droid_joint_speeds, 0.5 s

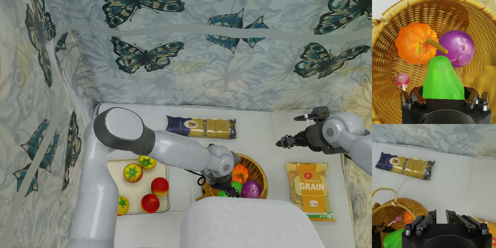R joints 70 28 -125 103 124 -40 6, 484 -282 217, 24 29 -93, 29 -93 -21, 22. L joints -26 -88 100 -85 -137 33 -22, 334 -130 52, -10 -27 -96, -69 -67 26, 77. Camera 18 34 1287, 44 1 -90, 5 -100 2

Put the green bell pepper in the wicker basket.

[0.00, 0.00, 0.00, 0.00, 0.00, 0.00, 0.00, 0.76, -0.01, 0.02, 0.00, -0.02, 0.01, -0.01, 0.01, 0.00]
